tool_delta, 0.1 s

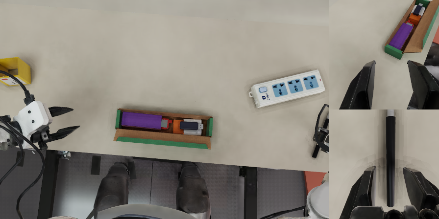R 393 834 87, 10 97 22, 91 0 -41, 30. L -199 708 116, 75 57 33, 41 -1 -91, 37. Camera 852, 0 98 19, 100 0 0

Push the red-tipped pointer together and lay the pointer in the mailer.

R502500507499501500501 L500500500500500500501
